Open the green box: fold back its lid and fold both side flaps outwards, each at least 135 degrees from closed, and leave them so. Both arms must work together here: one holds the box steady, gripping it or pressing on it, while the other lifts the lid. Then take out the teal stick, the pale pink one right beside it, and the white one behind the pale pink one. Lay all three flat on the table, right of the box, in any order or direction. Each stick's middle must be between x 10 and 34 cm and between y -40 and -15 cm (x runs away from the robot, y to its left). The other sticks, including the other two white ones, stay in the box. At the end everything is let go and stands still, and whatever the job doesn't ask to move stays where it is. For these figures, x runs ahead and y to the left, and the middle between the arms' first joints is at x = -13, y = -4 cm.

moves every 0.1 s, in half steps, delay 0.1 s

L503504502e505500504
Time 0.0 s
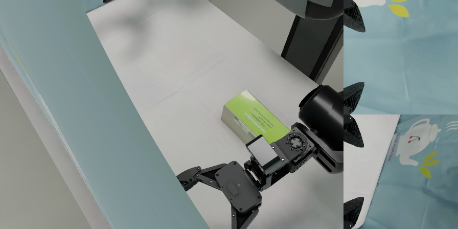C559 R452663428452556433417497556092e551658495 L501666289416525452450498587092e622662372

L517512508500504500500e517502511
L534522518502510501500e533502523
L555534524500512500500e550500533
L573542533498516499500e565496543
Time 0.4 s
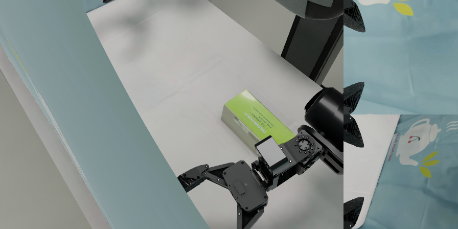C559 R452663428452556433417497556092e551658495 L505668292413525457455497589092e626662375

L589550545498520496500e578490550
L604552555498522493500e586484556
L618554570496528489500e592474561
L625552584495532486500e595464560
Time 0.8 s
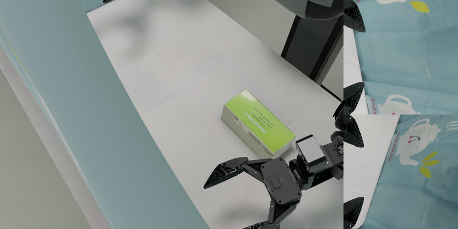C559 R452663428452556433417497556092e551658495 L525678306407527475474500597092e643658386

L632552594496534482500e595454560
L636548602495536476500e590446557
L639542607497538475500e584440555
L637536608497538475500e576436549
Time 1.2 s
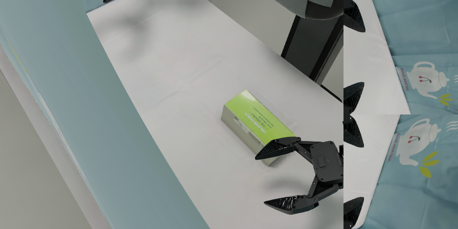C559 R452663428452556433417497556092e551658495 L551687328408539500502504600092e660649397

L630532603500538474500e567436541
L618524593501534476500e554440531
L601516575501528478500e543448526
L577510557501522483500e532460517
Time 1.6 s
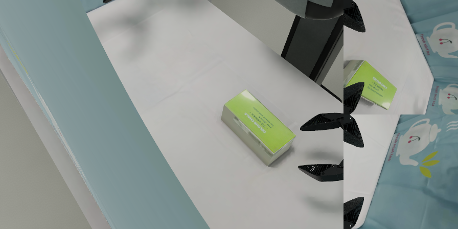C559 R452663428452556433417497556092e551658495 L575692347418553523527501596092e671638404

L547506531500514490500e518476509
L519502512499506494500e508490503
L504500501
hold
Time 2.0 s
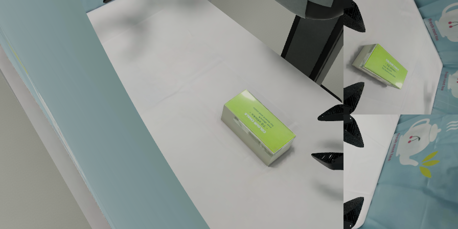C559 R452663428452556433417497556092e551658496 L580693351423557527533500594092e674634406

hold
hold
R526510490500490500500
R550520481498478499500
R586538470498466496500 Le528476476
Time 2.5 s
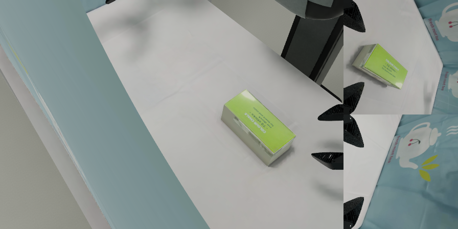C559 R455664426455556430414496551092e553657497 L580693351423557527533500594092e675634405

R602548465500460497500e557460564 Le536468470
R615556462499456494500e543450579 L505504506
R617558466501454496500
R618558465501454496500 L497502498500498503492e521478476
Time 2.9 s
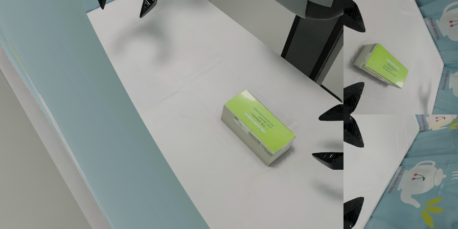C559 R478672416482554418402497520092e562649509 L581693352423558528534500594092e678631402

R620556461499452494500e487460563 L497506498500498503492e527474468
R619554460499452494500e466464560 L503514502501502498478
R618556462501452496500 L502514501501500498482
R620552459498452496500 L500516497500500500464
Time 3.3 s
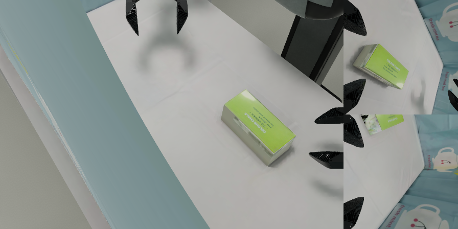C559 R499681409508553416401498490092e560643518 L581694351423557527533500594078e680629399

R617550459498452496500 L499520494500500500472
R617550459498452496500 L499522494500498500460e510494475
R617548456497452498500 L499522494500498500471e511492476
R610556456498456499500 L501520498500500500467
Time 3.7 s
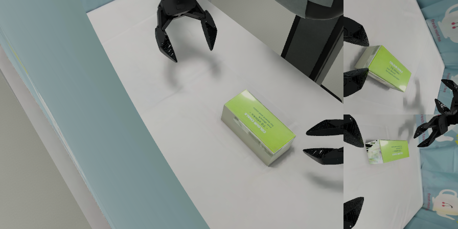C559 R523691400537551422410499457092e551645518 L580698350422557527533500595037e680630397

R602564452498460499500 L500518497500500500479
R570564461500478497500 L500512497500500500479
R539562469501494498500 L500510497500500500487
R516536482 L500506497500498500495
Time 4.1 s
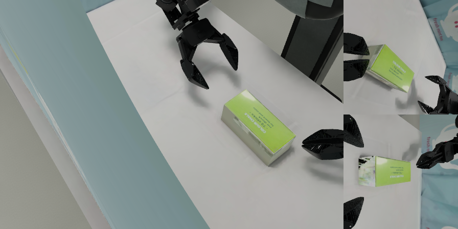C559 R540705392552551432421499439092e544650511 L580701350423557527533500594000e680631396

R508510493
hold
hold
hold
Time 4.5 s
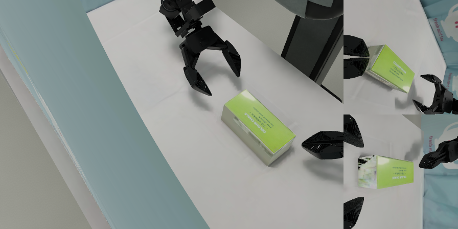C559 R541706391553551432421500439092e545651510 L580701350422557527533500595000e680631395

hold
hold
hold
hold
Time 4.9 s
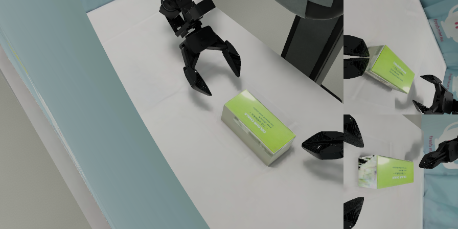C559 R541706391553551432421500439092e545651509 L580701350422557527532500595000e680630395

hold
R513512483 L499502502
R526522467 L498506503
R541534453 L498510506
R547540445 L495512506
R545538449 L491514508
